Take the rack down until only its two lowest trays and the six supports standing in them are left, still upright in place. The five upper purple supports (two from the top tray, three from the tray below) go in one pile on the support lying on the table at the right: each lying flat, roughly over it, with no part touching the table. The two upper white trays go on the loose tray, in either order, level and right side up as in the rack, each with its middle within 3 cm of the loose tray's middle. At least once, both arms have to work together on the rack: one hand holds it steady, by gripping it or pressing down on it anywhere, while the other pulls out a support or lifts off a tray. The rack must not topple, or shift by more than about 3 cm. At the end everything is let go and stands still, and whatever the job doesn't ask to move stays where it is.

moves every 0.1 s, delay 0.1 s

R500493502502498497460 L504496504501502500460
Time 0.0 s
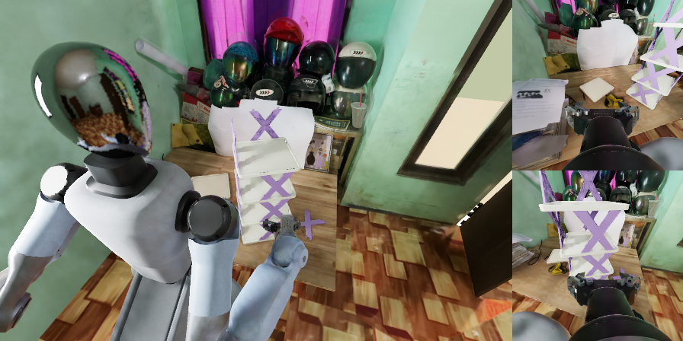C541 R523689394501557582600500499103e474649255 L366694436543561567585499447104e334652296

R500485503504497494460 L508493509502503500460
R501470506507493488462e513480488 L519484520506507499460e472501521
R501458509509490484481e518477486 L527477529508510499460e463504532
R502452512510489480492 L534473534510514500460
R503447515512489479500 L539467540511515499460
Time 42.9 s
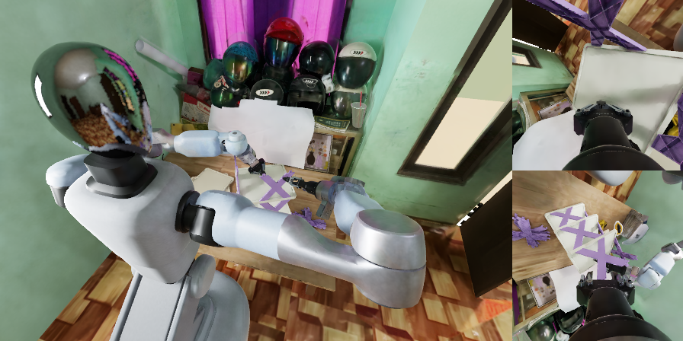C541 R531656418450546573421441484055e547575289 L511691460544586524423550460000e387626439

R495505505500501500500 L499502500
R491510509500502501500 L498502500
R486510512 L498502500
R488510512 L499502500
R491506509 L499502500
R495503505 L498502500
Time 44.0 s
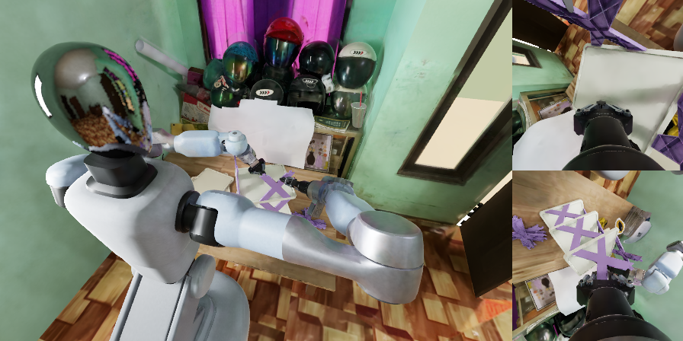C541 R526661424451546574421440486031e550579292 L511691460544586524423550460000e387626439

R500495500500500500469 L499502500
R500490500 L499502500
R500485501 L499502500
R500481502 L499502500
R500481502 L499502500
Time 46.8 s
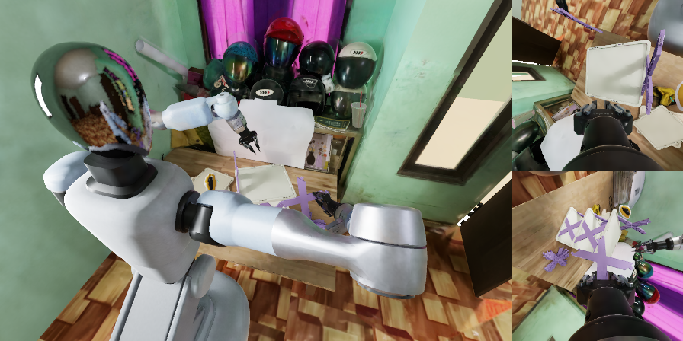C541 R562670404477550584461416539031e544568290 L495658475546588515414548482027e372610442

R541544487490519515490 L442520506498509489500e423524489
R537546489491518515490 L445523492498507487500e422529480
R534547494491519516490 L449527476498507486500
R532548497490519516490e516524518 L455528466497506485500
R526547502491518516490e515527518 L465527452497505484500
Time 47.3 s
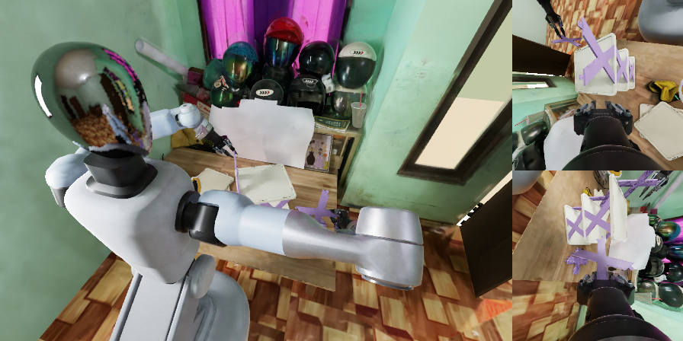C541 R581693401491559580505420559031e551579296 L466672472566575504425566490028e336622432

R523547505491518516490 L474525445497503484500
R517547511492517517490 L494523437497503485500
R515546516493517517490 L509521436498503486500e479529469
R511545520493518517490 L521516451498503491500e497529484
R507543523494519517490 L524512471498502494500
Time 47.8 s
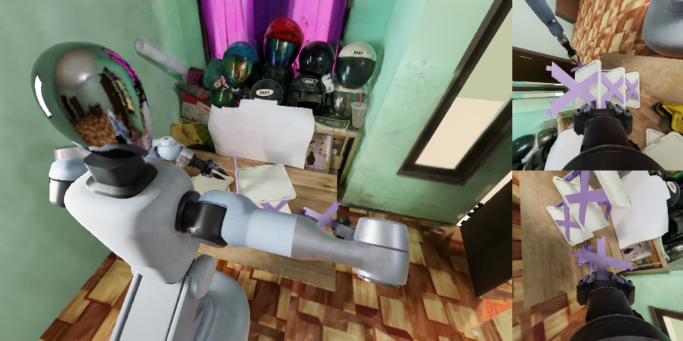C541 R589718406496569572550439561031e557597304 L462687445581559499441580488028e317632416

R501540528495518517490 L519499491501501496500
R498541530494518517490 L506497498
R495538534495519517490 L502494502
R491536535496519517490 L503493501
R487536536495519517490 L503493501
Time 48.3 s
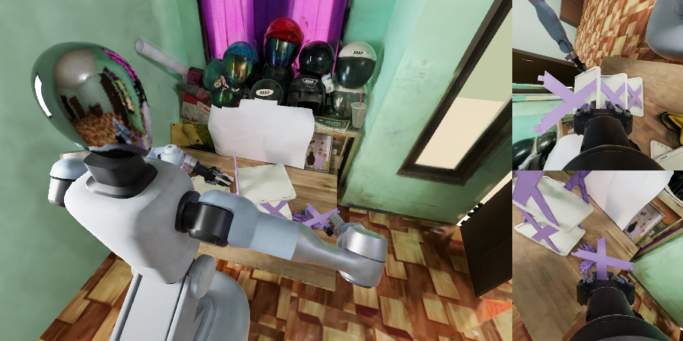C541 R586739422497575566585467542031e557620314 L466688443582557499443582489028e319637416

R485535537495519516490e489548523 L503493501
R483533537496519516490e486548524 L502495502
R482536532496520517490 L502496501
R488538522496516513490 L501498500
R494536516497512509490
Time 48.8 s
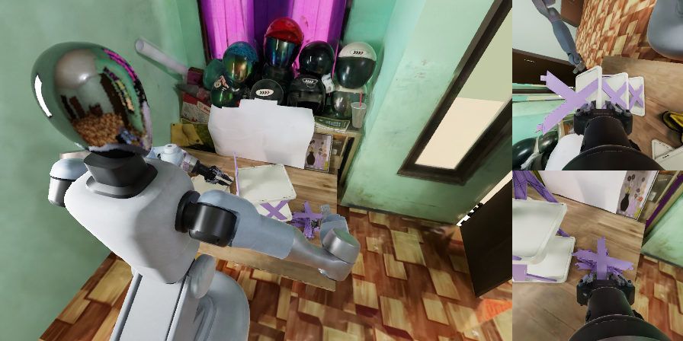C541 R576758439495580560599497512031e551641326 L467687443583556499444582489028e319637416

R501532505497507505490
R503527501
R505517498
R502510497
R501503499
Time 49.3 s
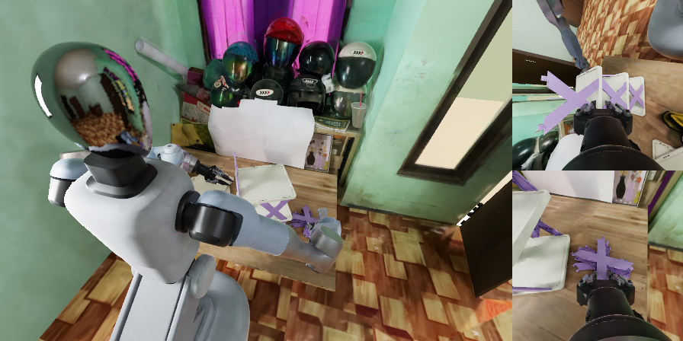C541 R577769440495581558600501506031e546650334 L467687443583556499444582490028e319637416

R499502500
R499501501
R499501501
R498501501
R498502500
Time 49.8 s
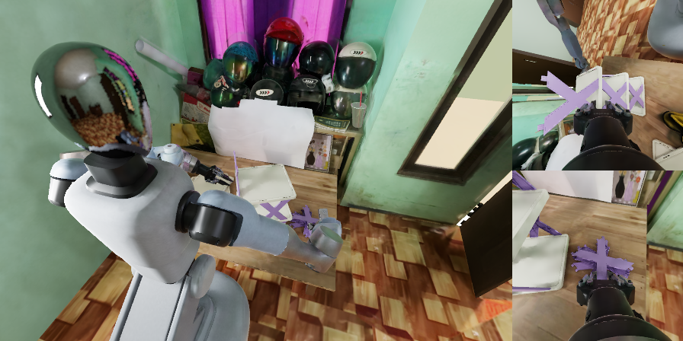C541 R577769440495581558600501506031e546650334 L467687443583556499444582490028e319637416

hold
hold
hold
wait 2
R500500500500500500525 L505503500
R500499500500500500525 L511506499
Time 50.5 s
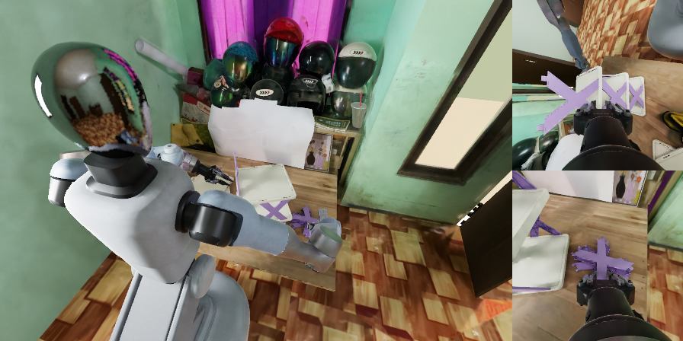C541 R577769440495581558600501506032e546650334 L468686443583556499444582490028e319637416

R500499500500500500522 L514510500
R500499500500500500507 L515513500499500500500
R501488496 L513513500
R501477492 L510512501
R498466490502495499500 L506509501
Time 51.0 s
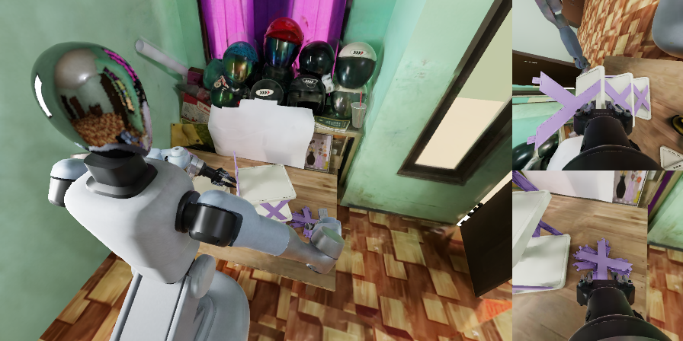C541 R578765438496581558600501506055e548646330 L476690442583555498445583490028e325641419

R490461489504490499500 L503507501
R483453483504486499500 L500505501
R476447479505482499500 L499504501
R470446477505479499500 L499503501
R467450475505479499500e508459471 L499503501
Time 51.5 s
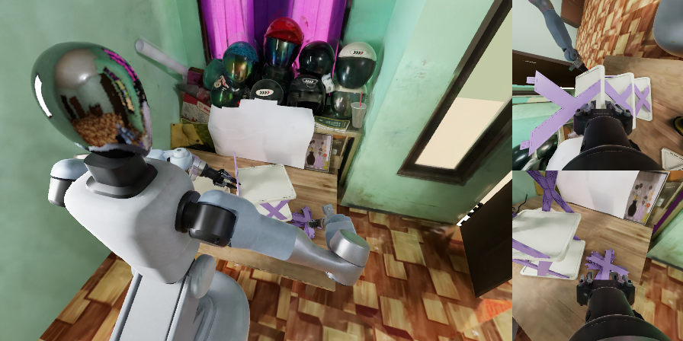C541 R570741428481577561595497532055e556627316 L477691442583555498445583490028e327642419

R465451474506479500500e505460474 L499503501500500500472
R464452473506479500500 L499503501500500500472
R465452474506479499500 L500501501500500500483
R462453475507478499500 L500500501500500500484
R460453478508478499500 L500500501500500500484
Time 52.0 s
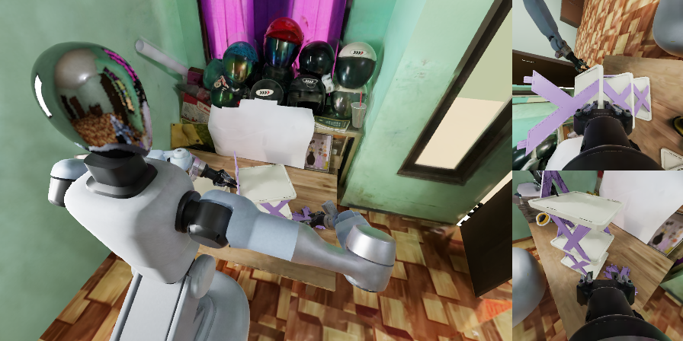C541 R552715415459570559575489565055e558606306 L476692442583555498445583490017e327642419

R460454479508478499500 L500500500500500500484
R458453485509478499500
R457453490509479500500
R455452499511479500500
R455452505512479500500
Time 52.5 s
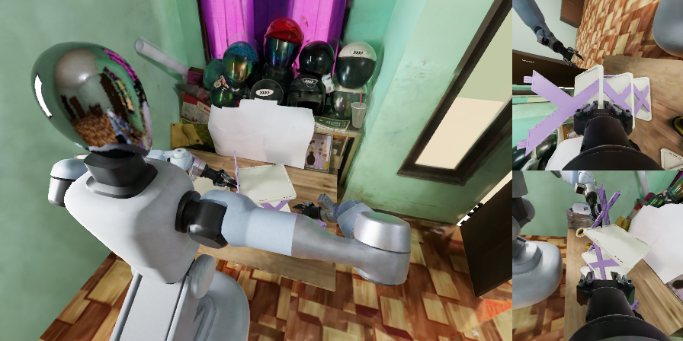C541 R531691407438561549544476586055e557592303 L476692442583555498445583490017e327642419

R454453512512479501500
R455455518512480500500
R454457525512481500500
R454458529512482501500
R455461534512483501500
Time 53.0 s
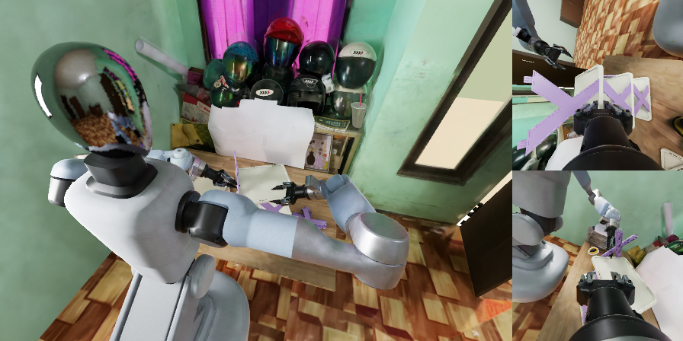C541 R510672414424554536515460591055e557600305 L476692442583555498445583490017e327642419

R456464536512483501500
R456467538512484501500e494574549
R457471540511485501500e490565559
R464481531509489502500
R473491522506492500500
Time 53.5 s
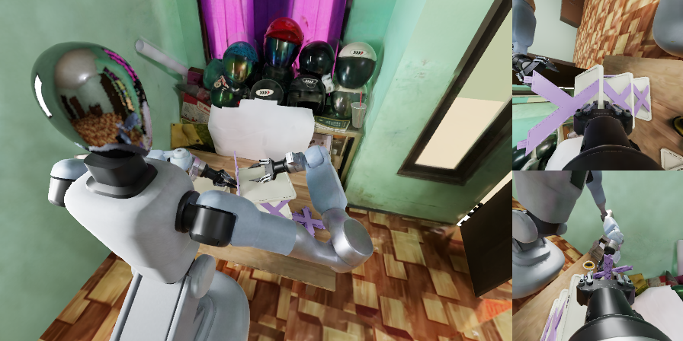C541 R485657433414546520488443581055e556631326 L476692442583555498445583490017e327642419

R487499510502496500500
R495497504e501498506
R501499501e502494500
R501498501
R500498501
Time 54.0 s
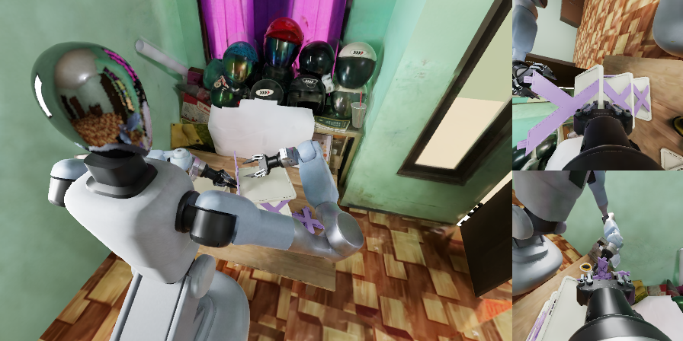C541 R482657435413546518485442580055e555634333 L476692442583555498445583490017e327642419

R500498501
hold
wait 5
R494504502
R487508504
R482510503500501500500
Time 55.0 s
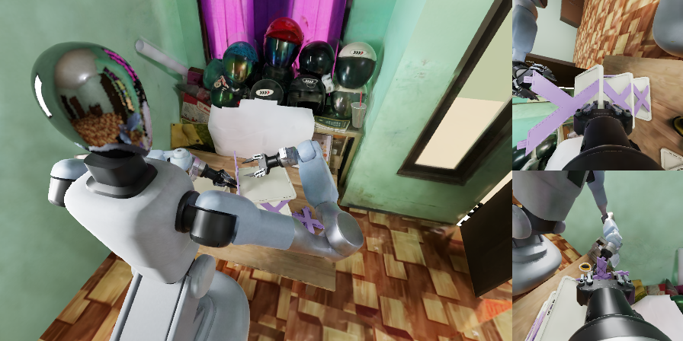C541 R480658437413546519486441580055e555634333 L476692442583555498445583490017e327642419

R481510502e500499502
R486508500e502495503
R493505500
R498502500500500500460
R498501500500499500460
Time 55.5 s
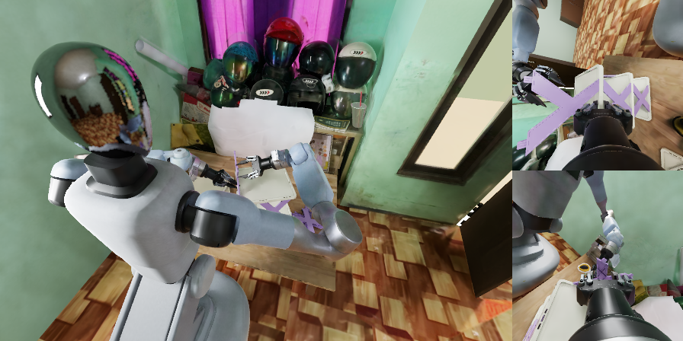C541 R474661438413546520487441580044e555634334 L476692442583555498445583490017e327642419

R498501499500499500460
R498501499500500500469e503493501
R498499499500500500469e503491500
R498496499499499500469
R499491499
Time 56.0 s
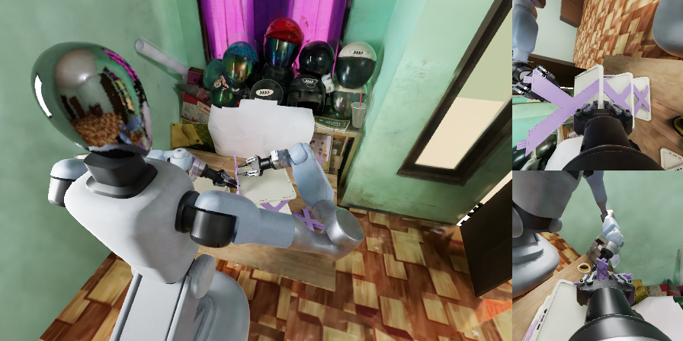C541 R474661438413546519487442580031e555632335 L476692442583555498445583490017e327642419

R499486499
R498480500 L499500502
R498477500 L499500502
R500478500e504487500 L499497502
R501478500e505486500 L499494502
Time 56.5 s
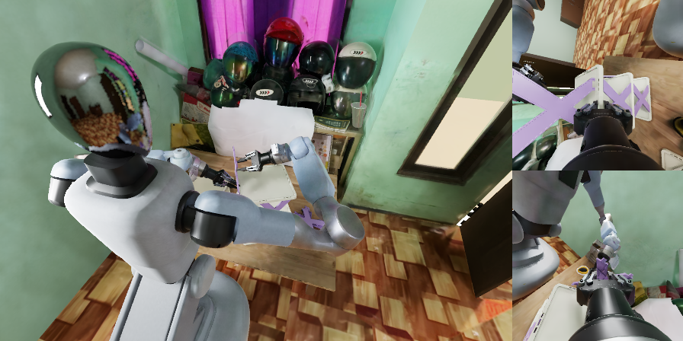C541 R474651437413546518486442580031e556630336 L476692442583555498445583490017e327642419

R501480500 L500488502
R500480500 L501483500
R500481500 L502476499
R500482500 L502473499
R500490500 L502474499
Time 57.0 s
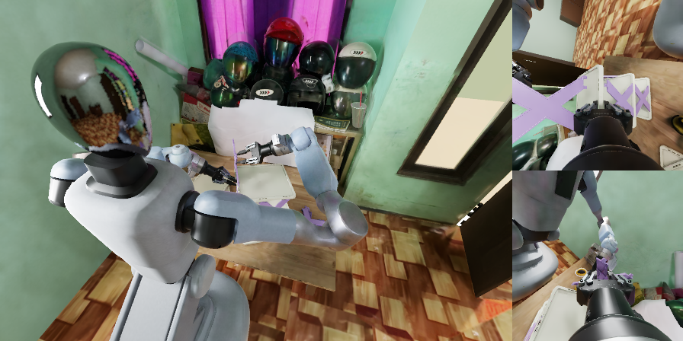C541 R474642437413546518486442581031e557626337 L476685443583556498444582489017e326640420

R500496500e503489498 L502477499
Re503490497 L501487498
L501494498
L501498497
L501498497
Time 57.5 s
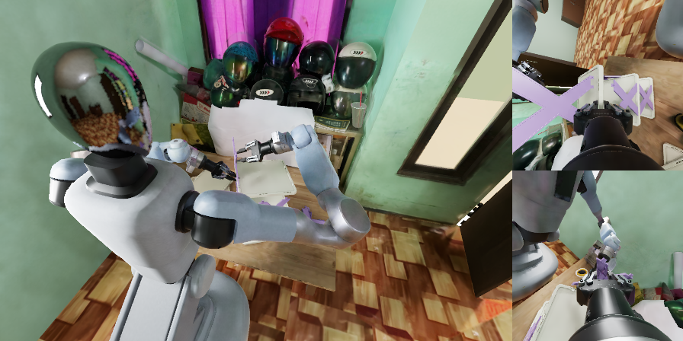C541 R474641437413546518486442580031e558624337 L476680443583556499444583490017e326638421

L501498497
L501498498
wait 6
R511495500502501497490
R522489499504502494490
R541488501508505486490 L490495506500498500490
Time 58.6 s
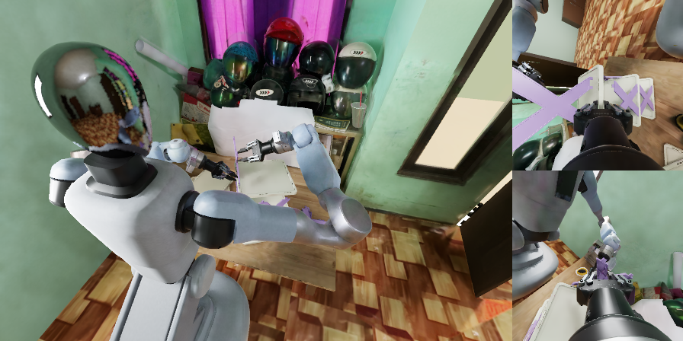C541 R478639437415549521485441579031e558621334 L476679442583556498445583490017e324637420

R553492503511507480490 L480491512500496499490
R560499504512507478490 L469489530501493498490
R560508504511507477490 L464489541501491497490
R560516504510506478490 L460494551501489497490
R558519502509504479490 L460499553500489497490e480497481
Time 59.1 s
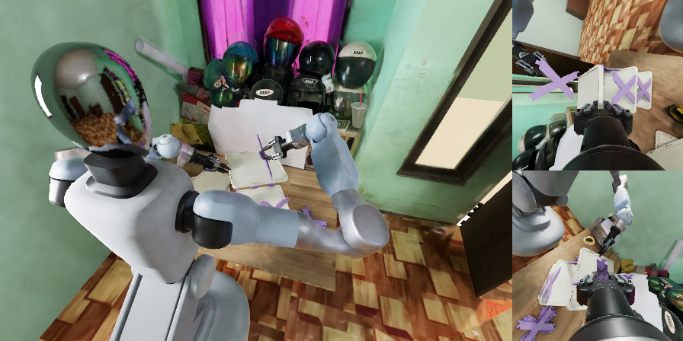C541 R509641440444571542469434568031e560612322 L462673457585551509450585485017e315633414

R558527500507504480490 L458505553500488498490e483501482
R556530500507503481490 L457508553500487498490
R553536498505502482490 L455514550500486499490
R551539497504501483490 L454518548500486499490
R548542497503500484490 L453527542500485499490
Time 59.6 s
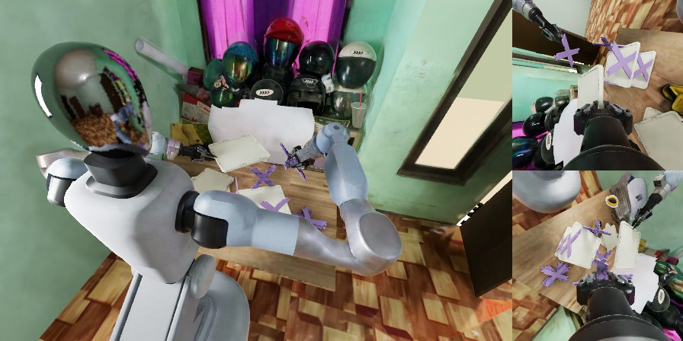C541 R536654441471579554451439562031e559606311 L443676480584548526457587476017e308631407

R548545496502500484490 L452534538500485500490e490506482
R546548496501499485490 L454544528499485501490e492509482
R544550495501498486490 L456547524499484500490
R540554495500497486490 L459555514499485501490
R538556494499497486490 L462560508499486502490
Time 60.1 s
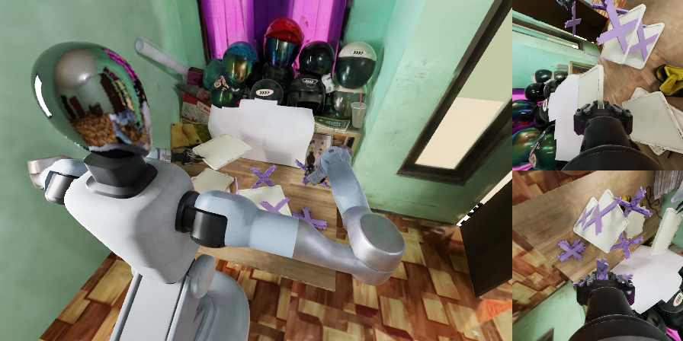C541 R563680440495581558431455556031e559605308 L420695497574546550468588466017e304635399

R532559496499495488490 L468565500498488503490
R530561496499495488490 L473566497498488502490
R525564496498495488490 L479567495498489501490e510531487
R519565496497494489490e498534512 L481570493498490502490e514535486
R513566497497493490490e496539513 L483569495499490501490
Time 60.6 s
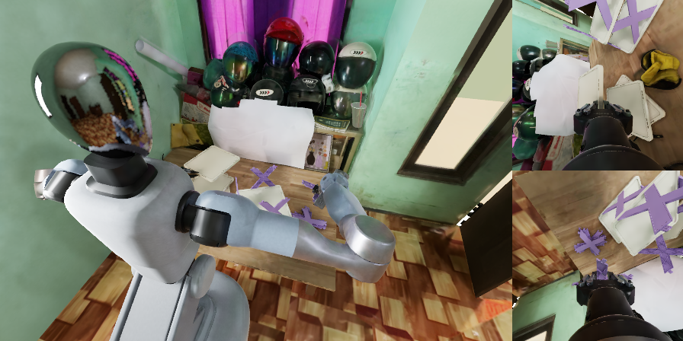C541 R576709440508581557416474548031e558614313 L409726497561548563474587459017e308645394

R510567497497493491490 L485568496499490501490
R503567498497493491490 L488566496498491501490
R498567499497493491490 L491562496499493501490
R491567499497492492490 L492549498500494501490e524528492
R488566499497492493490 L493539498499496502490e520522492
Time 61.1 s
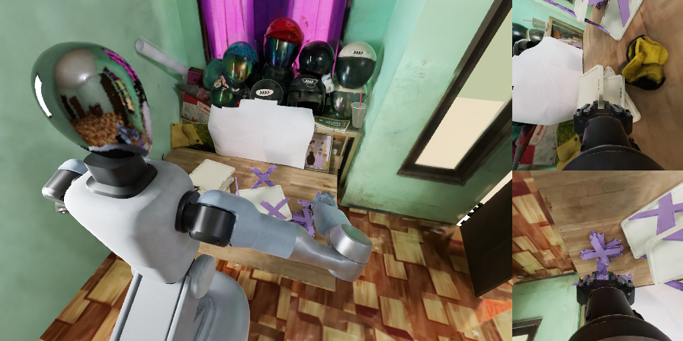C541 R577739440513582556407490536031e556631321 L406752496553548570480587456017e317660391

R490558498498495494490 L494520500
R494551498499497495490 L495507501
R499539497499499497490 L496502501
R501532496 L497502499
R504518497 L498502499
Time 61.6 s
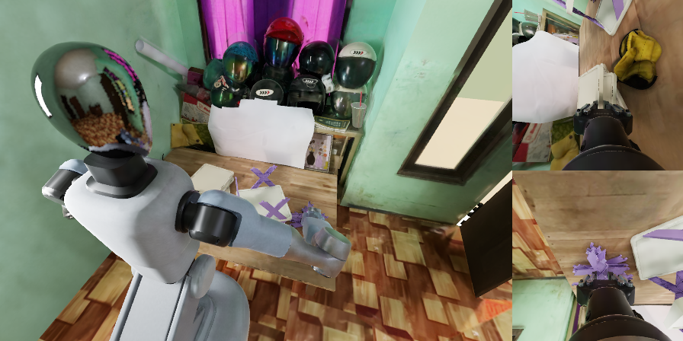C541 R573765441515581556404498529031e549645329 L405759496550549571480587454017e322665389

R502511497 L498502499
R502504499e496506499 L498502499
R499503500
hold
R500502499
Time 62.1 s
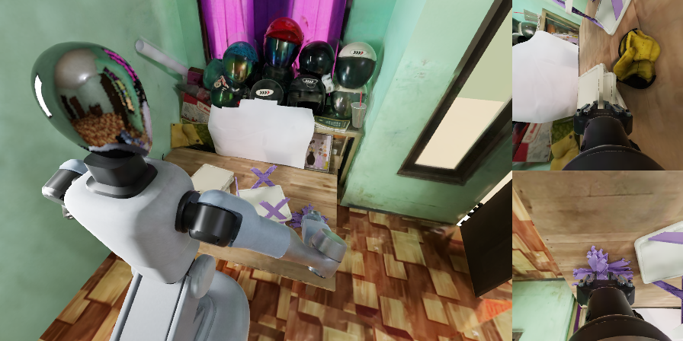C541 R573767441516582556404498530031e548648330 L404760496550549571480587455017e322665389

R500502499
R499502499
hold
hold
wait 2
R500499500500500500525 L500508501
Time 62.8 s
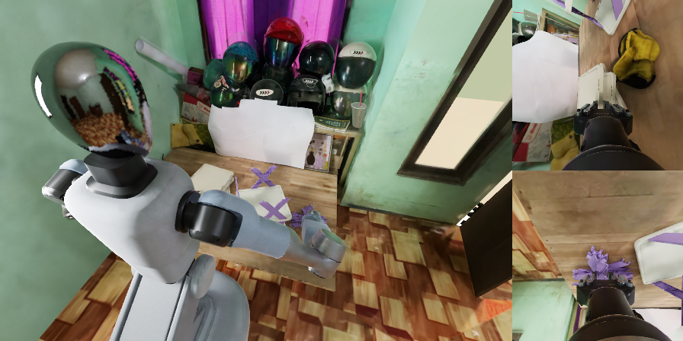C541 R573768440516582555404499529031e548648330 L404760496550549571480587455017e323665389

R500499500500500500525 L500516501
R500499500500500500522 L500520501
R501499499500500500507 L499519502500500499490
R500488496 L499513502
R499477493 L498508502
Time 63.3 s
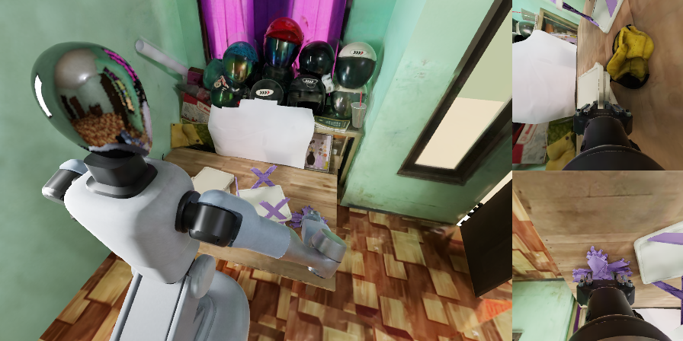C541 R573766439516582555404499530055e549646328 L404768496551549571480587454017e327668390

R497471490 L501501503501500500514
R492472488 L502498502500500500512
R491466486 L502498501500500500510
R491459486 L502497502
R492458490 L495493494
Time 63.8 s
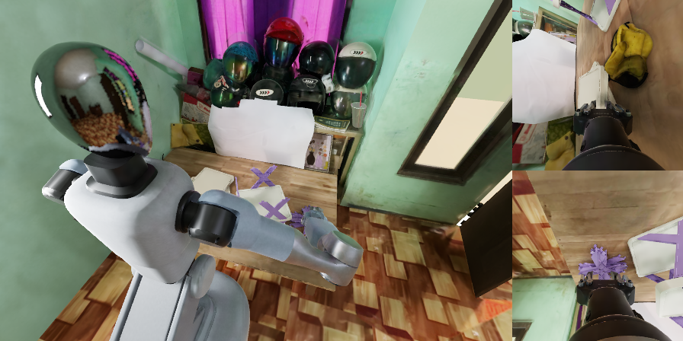C541 R573749432517582555405499530055e554634319 L404769496550548572480587455028e326668389

R492462491 L489488485
R493471495 L486486479
R496479496 L489484478
R496490498 L490475478
R498497499 L489468478
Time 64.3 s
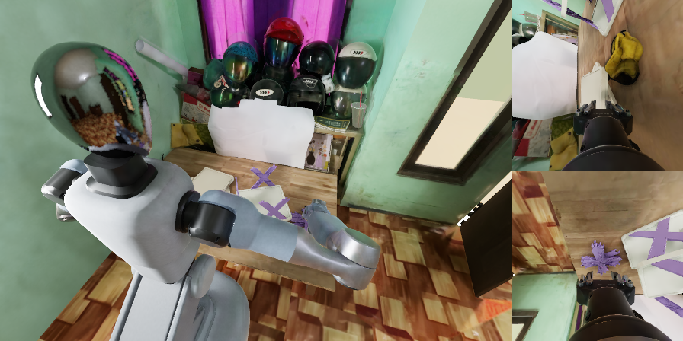C541 R571736430516582556404499529055e557624313 L397760488550548572480587455028e316662385

L492465481
L495467483e476478486
L498474488e483484489
L499481492
L500490495
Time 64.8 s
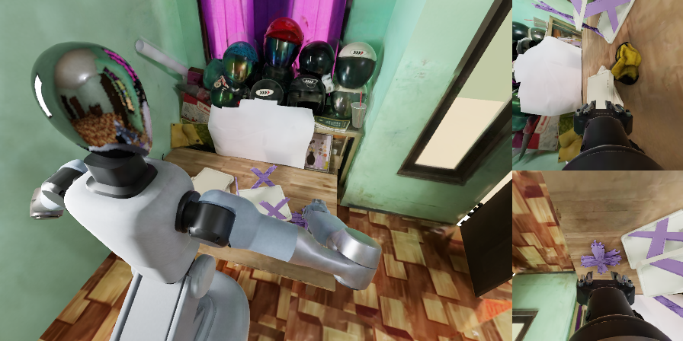C541 R570736430516582556404499529055e557623313 L393747482550548572480587455028e306653380

L501497497
hold
hold
hold
hold
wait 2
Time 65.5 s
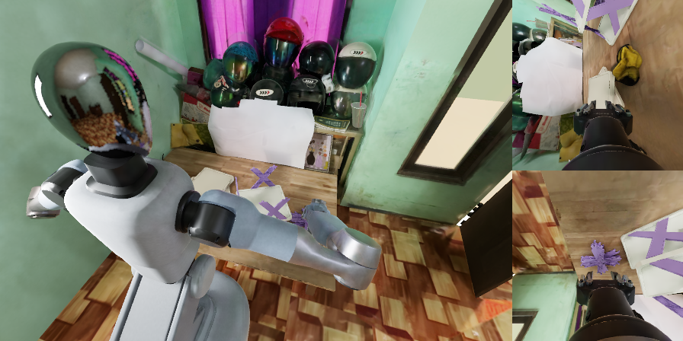C541 R570736430516582556404498529055e557623313 L393745481551548572480587455028e304651379

hold
hold
hold
hold
hold
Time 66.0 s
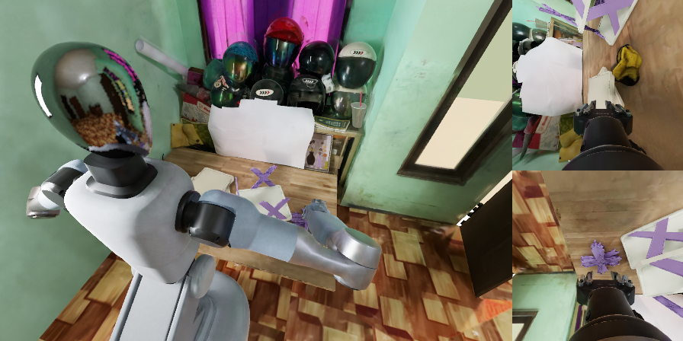C541 R570736430516582556404498529055e557623313 L393745481551548572480587455028e304651379

hold
hold
hold
hold
hold
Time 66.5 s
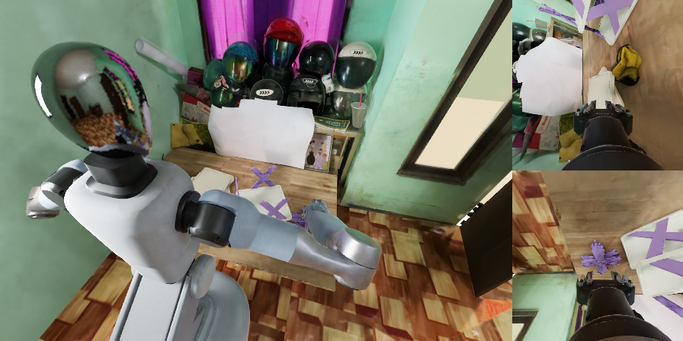C541 R570736430516582556404499529055e557623313 L393745481551548572480587455028e304651379

done
